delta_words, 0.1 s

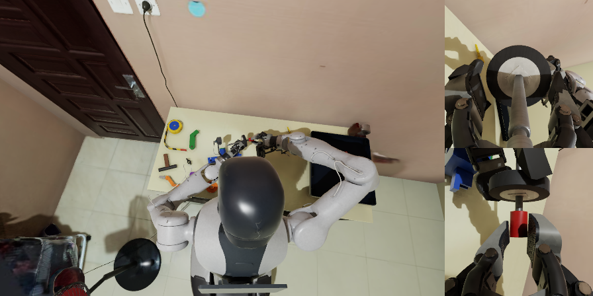R 162 1059 434, -82 50 28, -19 -70 69, 20. L 109 1066 424, 72 -11 69, 6 -97 -22, 70. Camera 1227, -1 94 34, 100 1 0

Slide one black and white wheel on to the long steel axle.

R right 0 tipaway 0 close 20 L right 6 down 1 away 2 close 41
